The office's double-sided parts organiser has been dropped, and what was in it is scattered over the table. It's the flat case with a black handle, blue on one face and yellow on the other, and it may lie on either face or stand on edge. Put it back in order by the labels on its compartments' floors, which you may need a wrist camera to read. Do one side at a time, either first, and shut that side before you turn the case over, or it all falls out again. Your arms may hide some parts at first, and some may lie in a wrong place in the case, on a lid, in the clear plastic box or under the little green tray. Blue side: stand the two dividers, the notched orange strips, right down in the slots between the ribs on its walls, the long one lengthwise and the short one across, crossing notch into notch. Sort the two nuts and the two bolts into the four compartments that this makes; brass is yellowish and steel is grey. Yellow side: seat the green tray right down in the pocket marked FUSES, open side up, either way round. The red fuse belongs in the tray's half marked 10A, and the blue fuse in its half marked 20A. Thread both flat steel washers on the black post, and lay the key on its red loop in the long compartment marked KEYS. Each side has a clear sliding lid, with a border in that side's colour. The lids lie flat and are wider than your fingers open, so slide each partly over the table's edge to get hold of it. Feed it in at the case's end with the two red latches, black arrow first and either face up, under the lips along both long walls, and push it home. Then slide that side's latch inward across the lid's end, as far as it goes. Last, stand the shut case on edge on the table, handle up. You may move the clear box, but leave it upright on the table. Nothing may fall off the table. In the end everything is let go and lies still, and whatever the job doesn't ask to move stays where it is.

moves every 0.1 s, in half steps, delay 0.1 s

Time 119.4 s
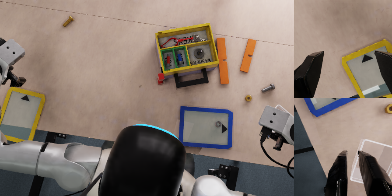C579 R582712261476596511546501589015e575653217 L408714303507597522576509435066e420659253

hold
hold
hold
R489498526504504499485 L501504475510506512460
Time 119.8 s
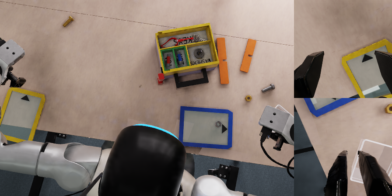C579 R582712261476596511546501589015e575653217 L408714303507597522576509435066e420659251

R478498553508506498485 L501508448520512523460
R468496574511510497495 L503506434528516531472
R467496579513510496500 L505494446534520536492
R469494578513512496500 L507494446534522536500
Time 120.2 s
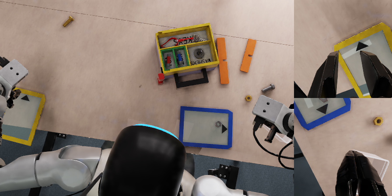C579 R578712270477596516549498587000e576655221 L407717292498595531572523434027e418663237

R469494578513512496500 L505498442532520536500
R471492578513512496500 L507498441534520536500
R472492580513512496500 L509502439533520534500
R470492580515510495500 L509504433531520532500
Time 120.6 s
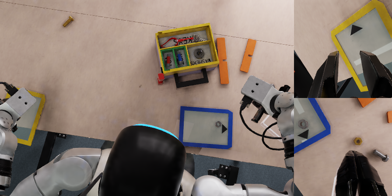C579 R572712283480595524554491583000e576658229 L407717280482585550559549436027e424665217

R472490581515512495500 L509504434530520531500
R474488579515512495500 L511506432530518531500
R474488581515512495500 L511506432530518531500
R476488580515512495500 L509512434531514528500
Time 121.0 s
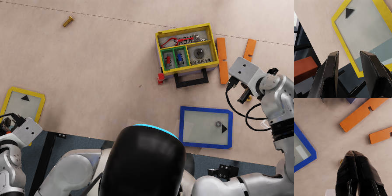C579 R566712296482593531559485579000e575662239 L406718268471568567543572445027e437666203

R477486582517512495500 L511516438531514526500
R477484584517514495500 L510522445532512524500
R475484585517512495500 L512526450532510524500
R475484585517512495500 L513532459534508521500
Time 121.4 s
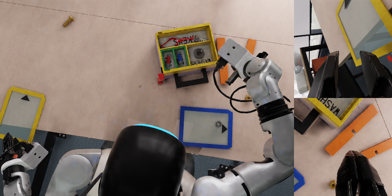C579 R560712309486591539563479574000e570664249 L406720259466547582526588461027e446670198

R478482580517512493500 L512534463531506520500
R488482558513508494500 L510526470519504513500
R492482548511508495500 L506522473516502512500
R491482547511506497500 L506518479516500510500
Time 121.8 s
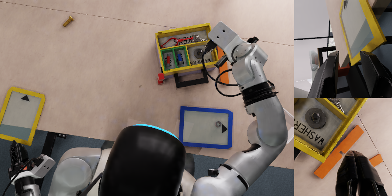C579 R557712320490589545568473568000e563666257 L408725255465527590514596477027e448679199

R483482549511504497500 L507520481516500510500
R490482543511504495500 L504516480513500509500
R495482531509502495500 L503512482508500506500
R496482520507500496500 L504512484508500506500
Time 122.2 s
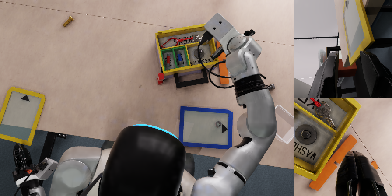C579 R554712326492587548570471565000e559667261 L408728254464515592508599487027e447684202

R498482513507498496500 L505512488508500506500
R493482512507496496500 L505516488510500505500
R493482511505496496500 L504516486511500507500
R495484510505496496500 L502516485509502508500
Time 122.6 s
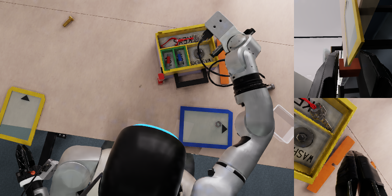C579 R555712327493587549571469564000e558667262 L409730254463506593505600495027e447689205

R496488507 L504514484508502506500
R497494503 L502508485
R496496501 L502504487
R498496501 L503500489
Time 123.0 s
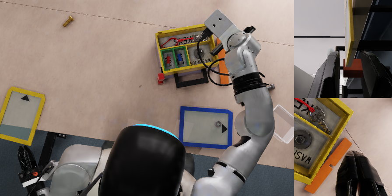C579 R554711328494586551569467564000e557666262 L409733253463500593501600501027e445693208

L502498493
L502498493
L502498493
L503500495
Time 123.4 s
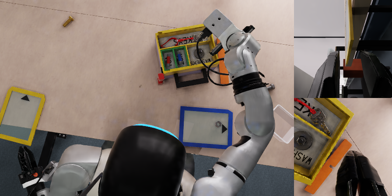C579 R554710328493586551569467564000e557666262 L409733253464500593501600500027e445692208

L501500496
hold
hold
hold
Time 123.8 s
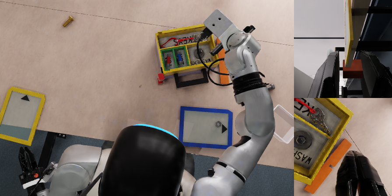C579 R554710328494586551569467564000e558666262 L410733252464501593501600500027e445692208

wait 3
L489498514
L483498526500502500500
L481498533
L483498528500502500500
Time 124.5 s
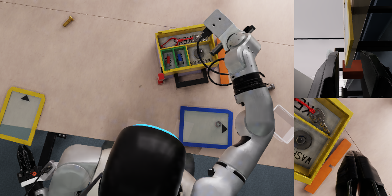C579 R554710328494586551569467564000e558666262 L408733254465502594501600499027e444692208

L486500523
L490498522
L492498521
L491498519
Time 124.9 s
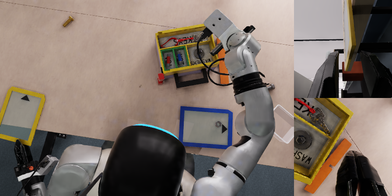C579 R554710328494586551569467564000e558666262 L406733258466503594501600498027e442693210

L490496522
L491498519
L493498512
L497496509
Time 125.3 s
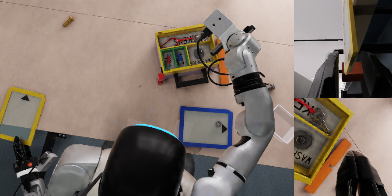C579 R554710328494586551569467564000e558666262 L405733260466503594502600498027e442693211

L498496507
L498496507
L497496503
L497498503
